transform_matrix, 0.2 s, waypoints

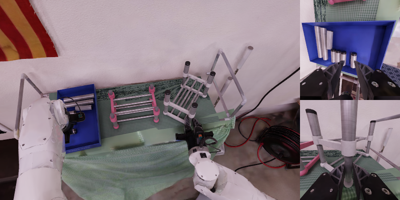R 576 -96 42, 96 -9 -25, -10 -100 0, 16. L 610 401 77, 27 10 -96, -95 -11 -28, 34. Camera 264 126 813, 49 -8 -87, -16 -99 0
right matrix: 0.253 -0.096 0.963 0.576 -0.021 -0.995 -0.094 -0.096 0.967 0.004 -0.253 0.042; gripper: 0.016
left matrix: 0.137 -0.952 0.272 0.610 -0.989 -0.115 0.097 0.401 -0.061 -0.282 -0.957 0.077; gripper: 0.034

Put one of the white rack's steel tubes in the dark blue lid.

right matrix: 0.254 -0.097 0.962 0.576 -0.020 -0.995 -0.095 -0.096 0.967 0.005 -0.255 0.042; gripper: 0.000
left matrix: 0.230 -0.894 0.386 0.593 -0.929 -0.320 -0.186 0.303 0.289 -0.316 -0.904 0.127; gripper: 0.041
